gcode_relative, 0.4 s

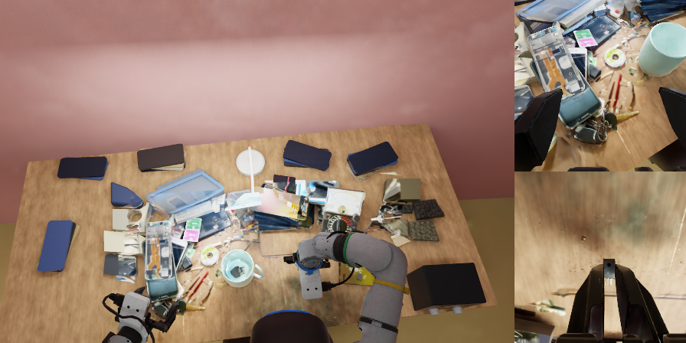R 238 -83 28, -3 -2 -100, -6 100 -2, 9. L 164 269 176, 75 -33 -57, -39 -92 3, 82. Camera 35 49 1030, 45 -2 -89, -6 -100 -1

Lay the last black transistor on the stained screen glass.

T1 G91 G1 X1.6 Y0.6 Z8.4 A0.0 B0.0 C0.0 S0.0
